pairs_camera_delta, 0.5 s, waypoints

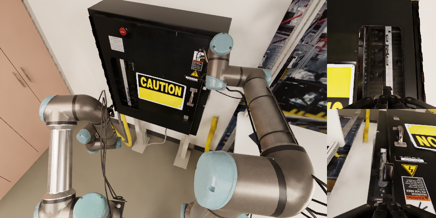R 251 -237 897, 16 -4 99, -97 -20 15, 0. L -363 -16 1209, 30 -58 75, -95 -25 18, 0. Camera 868, 3 -66 -75

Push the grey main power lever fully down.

R: position x=+0 y=+0 z=+0 | L: position x=-1 y=+2 z=-6 rotation rx=-0.1 ry=+0.0 rz=+0.0 grip=+40
